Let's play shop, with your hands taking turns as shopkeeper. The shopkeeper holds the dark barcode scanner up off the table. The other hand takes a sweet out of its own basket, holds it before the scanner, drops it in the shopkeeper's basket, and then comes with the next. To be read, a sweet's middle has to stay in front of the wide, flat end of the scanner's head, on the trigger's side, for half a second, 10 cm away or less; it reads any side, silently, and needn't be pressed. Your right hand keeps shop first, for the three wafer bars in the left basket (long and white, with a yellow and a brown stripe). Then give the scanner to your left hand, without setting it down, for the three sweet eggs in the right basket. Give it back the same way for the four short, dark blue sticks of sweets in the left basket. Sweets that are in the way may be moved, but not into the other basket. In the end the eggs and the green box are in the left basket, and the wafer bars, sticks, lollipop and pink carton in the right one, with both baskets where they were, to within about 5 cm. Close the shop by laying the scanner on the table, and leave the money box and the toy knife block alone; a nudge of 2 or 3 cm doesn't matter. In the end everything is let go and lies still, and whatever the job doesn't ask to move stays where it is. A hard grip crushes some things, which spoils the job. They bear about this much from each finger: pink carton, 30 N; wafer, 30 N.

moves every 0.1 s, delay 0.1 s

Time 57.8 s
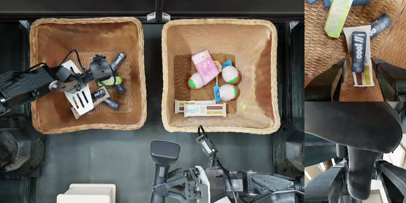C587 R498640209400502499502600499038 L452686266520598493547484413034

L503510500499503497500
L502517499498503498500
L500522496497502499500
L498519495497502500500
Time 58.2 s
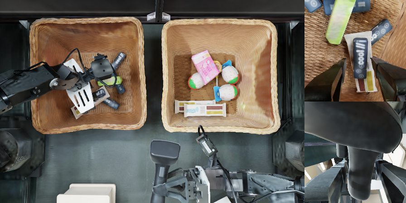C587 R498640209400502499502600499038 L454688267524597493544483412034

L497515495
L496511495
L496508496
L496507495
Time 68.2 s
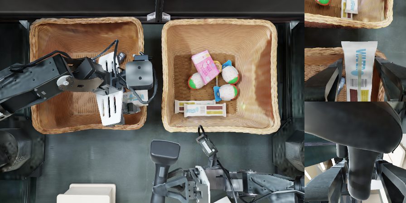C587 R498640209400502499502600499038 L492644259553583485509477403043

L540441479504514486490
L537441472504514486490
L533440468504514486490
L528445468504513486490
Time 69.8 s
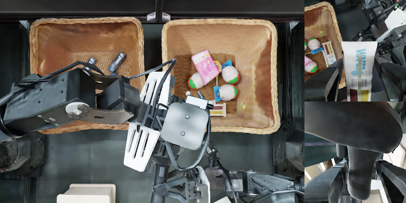C587 R498640209400502499502600499038 L516611242568568472473488404043

L499497499
L499498499
L499498500
L499498500
L499498500
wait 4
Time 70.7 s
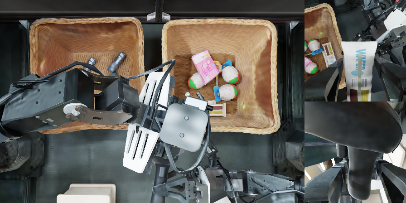C587 R498640209400502499502600499038 L516610242568567472473488405043

hold
L507510506500500501490
L514521511500500503490
L522530519500500504490
L525534526500499504490
L522528527499499503490
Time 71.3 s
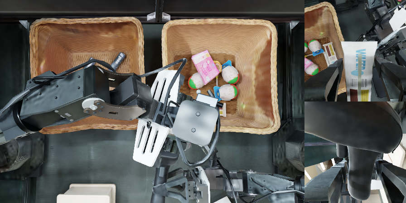C587 R498640209400502499502600499038 L520615244567569472472488405043

L522528529499498503490
L522529529499499503490
L523530529499499503490
L522533527499499503490
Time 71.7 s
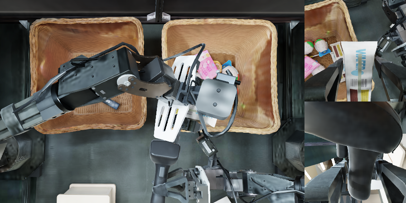C587 R498640209400502499502600499038 L528624252565570472472487405043

L521535524499499503490
L519533520499499503490
L517535514499499503490
L515539510500500503490
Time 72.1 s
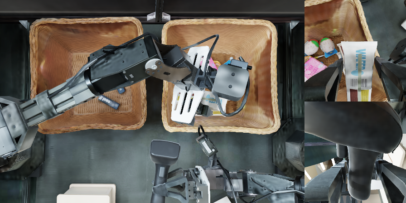C587 R498640209400502499502600499038 L534634258563572471473485405043

L514537507
L512538503500499502490
L511542498499499503490
L510547494499500504490
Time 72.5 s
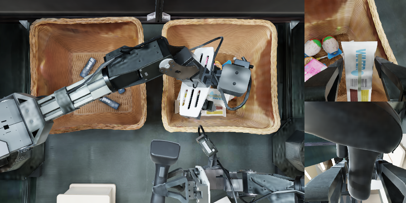C587 R498640209400502499502600499038 L539646261562573472474485404043

L510548491499500504490
L509548491499500504490
L508546492499500504490
L506545494499500503490
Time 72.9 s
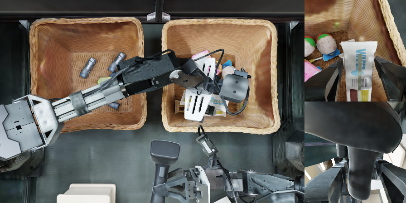C587 R498640209400502499502600499038 L543660258560575472475485405043

L505545495498500503490
L503537496499500503490
L500528497
L499516498499500502519
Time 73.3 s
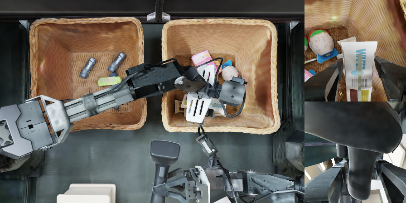C587 R498640209400502499502600499038 L545671256559576471475484405043

L498510498499500502519
L497496501498498501513
L496486503498496501500
L492474507497492500500
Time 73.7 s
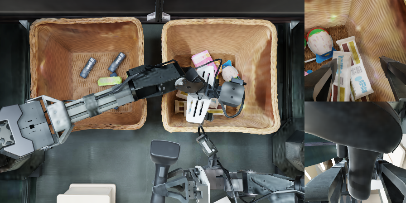C587 R498640209400502499502600499038 L545672256558576471476482405060

L489461511497488498500
L486456517497483495500
L483459522496480494500
L481463525495478493500
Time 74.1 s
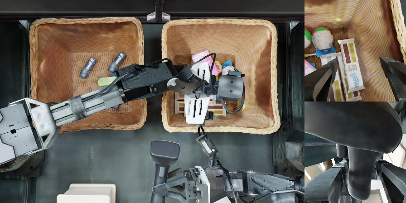C587 R498640209400502499502600499038 L541660259566572479493478403060

L480465525495477493500
L486477517497485495500
L492488510499493498500
L495498506
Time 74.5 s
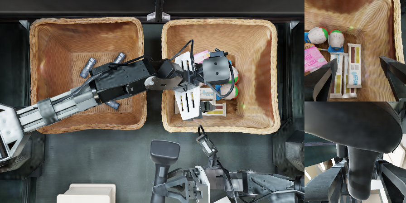C587 R498640209400502499502600499038 L537651263573567488509474404060

L496499505
L496500505
L496499504
L497499504
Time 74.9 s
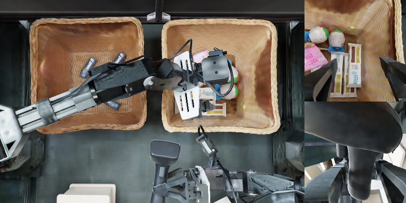C587 R498640209400502499502600499038 L537651264573567489510474404060

L498499503
L499500502
hold
hold
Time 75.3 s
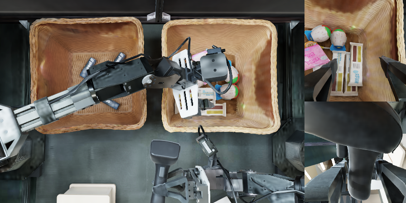C587 R498640209400502499502600499038 L536651265573568490511474404060

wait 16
L490491501498493497500
L481480501495486494500
L472476495493483493500
L468477490492483493500
L476487490494489495500
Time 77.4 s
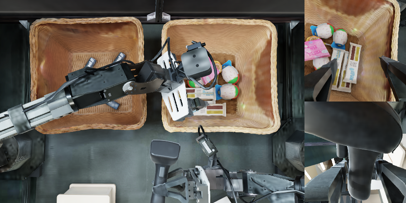C587 R498640209400502499502600499038 L529644265578562498525466409060

L476490486495490495500
L473491482493489494500
L475492482494491494500
L473492482494491493500
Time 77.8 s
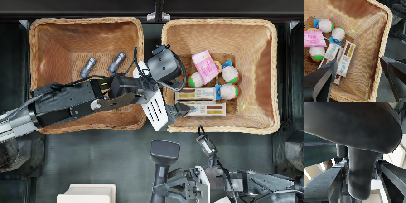C587 R498640209400502499502600499038 L519638261583556506535457417060

L471493482493490492500
L475493484494491493500
L475494483494492492500
L472495483493492491500
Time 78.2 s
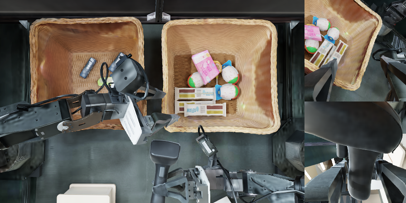C587 R498640209400502499502600499038 L509633256587547512540446426060

L476496484494494492500
L475497484494494491500
L473497483492494490500
L478498485493495492500
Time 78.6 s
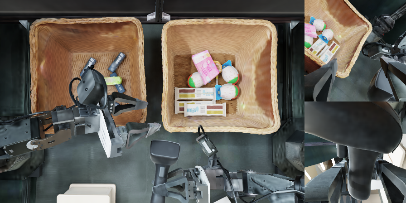C587 R498640209400502499502600499038 L499627250592536517538434435060

L477498485493496491500
L475498484492496489500
L480500487494497492500
L480500485493498491500
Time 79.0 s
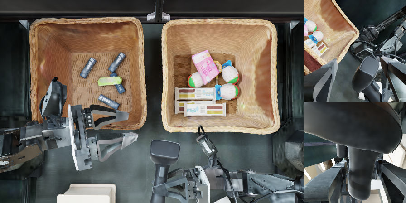C587 R498640209400502499502600499038 L489622245595522521530423444060

L476500484491498489500
L483502486494499492500
L485505485494501492500
L485507481491502491500
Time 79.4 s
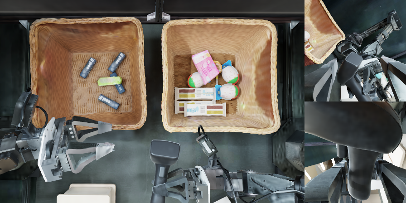C587 R498640209400502499502600499038 L480617240597509522519413454060

L492514471489504491500
L501522464487506494500
L511530461487508498500
L517535463489508501500
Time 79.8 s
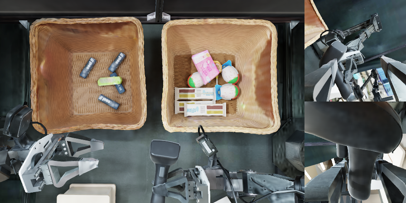C587 R498640209400502499502600499038 L475617231598498517503405469060

L521538465491507503500
L516530475496505504500
L515530474496505504500
L517533471494506504500
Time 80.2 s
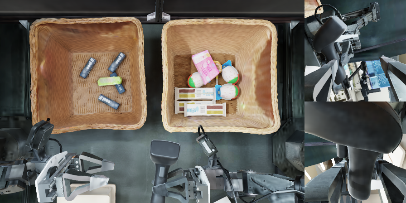C587 R498640209400502499502600499038 L479624221599497511499402482060

L519536465494507505500
L515531472497505505500
L513527476498504504500
L512524479497503503500
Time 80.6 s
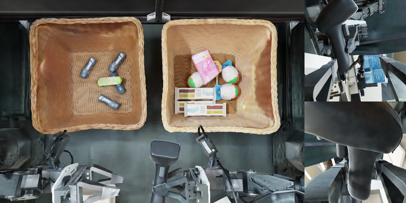C587 R498640209400502499502600499038 L484631212600499506500400492060

L512523479498503502500
L511520481499503502500
L510517483500503502500
L509514485500503502500
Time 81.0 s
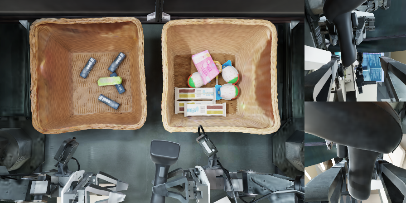C587 R498640209400502499502600499038 L486636208600500504500400498060

L508513486501503502500
L508513486501503502500
L507514487501503502500
L508514487501502502500
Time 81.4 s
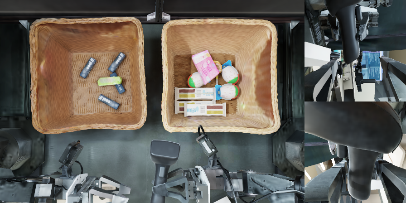C587 R498640209400502499502600499038 L487637205600500502500400500060

L506512489501502502500
L505510490502502502500
L505510493502501502500
L505510494503501502500
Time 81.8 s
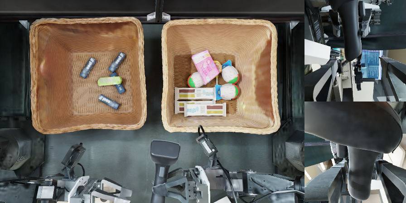C587 R498640209400502499502600499038 L488638204600500501500400502060

L504509494503501502500
L504509494502502502500
L503507495502501502500
L502504497
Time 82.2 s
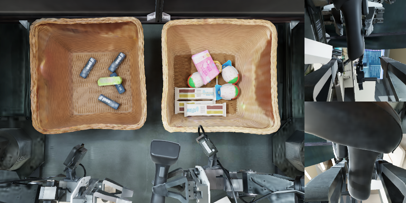C587 R498640209400502499502600499038 L489640203600501501501400500060

L501502498
L500502499
hold
hold
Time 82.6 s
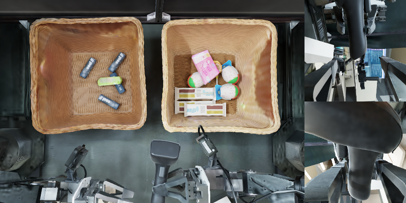C587 R498640209400502499502600499038 L489641202600502500502400500060

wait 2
L513499500
L523498500
L521499502
L520499504
L519498503
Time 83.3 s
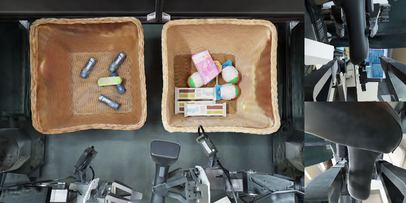C587 R498640209400502499502600499038 L495641201600502500502400499060

L517498503
L514498504
L512499503
L510498504
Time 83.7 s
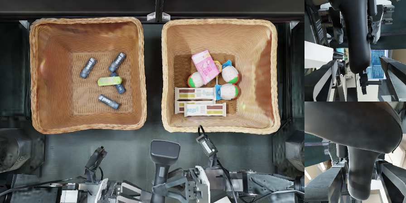C587 R498640209400502499502600499038 L501641201600502500502400499060

L509498503
L509497503
L509497504
L508498505
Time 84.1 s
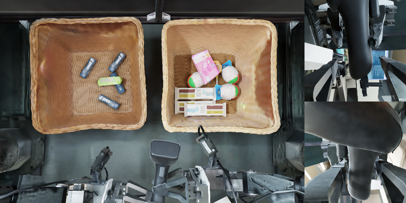C587 R498640209400502499502600499038 L504641201600503499503400499060

L504498505
L502498503
L501497503
L501497503
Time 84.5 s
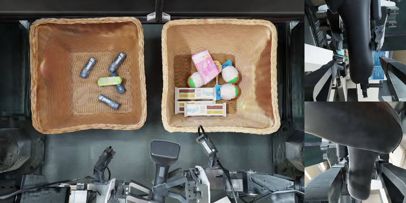C587 R498640209400502499502600499038 L505641201600503500503400499060

L501497503
L500498504
L500498504499500499460
L500499502500500499460
L500499502500500499460
L499500501500500500464
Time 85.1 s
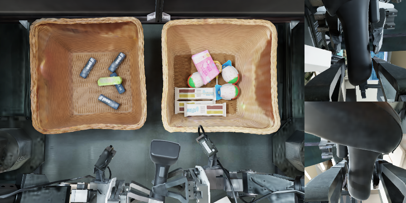C587 R498640209400502499502600499038 L505640202600502500502400500037

L499500501500500500464
L499499501500500500464
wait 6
R500500500500500500526
R500500500500500500526
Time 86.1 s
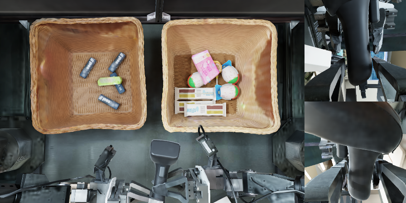C587 R498640210400502499502600499039 L505640202600502500502400500037

R500500500500500500522
R500500501500501500505
L501499498
L501499498
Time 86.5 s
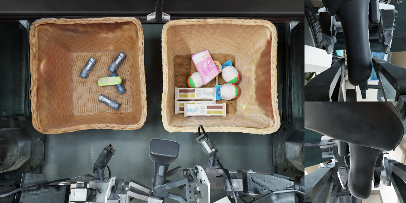C587 R498640210400502500502600499062 L505641202600502500502400500037

L500499498
R513500498 L501499499
R526500499
R538501499503499499500
